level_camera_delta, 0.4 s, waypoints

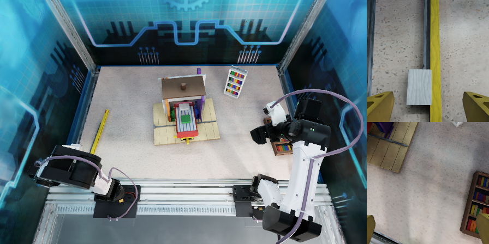R 299 690 350, -24 82 52, 91 0 42, 92. L -483 899 301, 10 75 65, 99 -4 -11, 64. Camera 942, -2 88 48, 100 2 0

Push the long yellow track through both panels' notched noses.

R500500500500500500501 L494500504505500503501
